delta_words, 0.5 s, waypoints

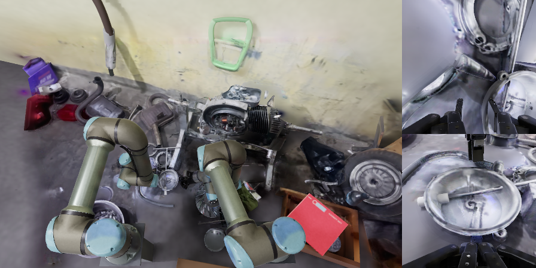R -144 1532 548, -71 70 8, 11 0 99, 0. L -314 1495 571, 37 93 2, 92 -38 6, 36. Camera 1547, 0 85 52, 100 0 0

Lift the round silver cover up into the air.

R right 0 tipaway 0 close 1 L right 2 down 14 near 1 tipaway 0 close 1
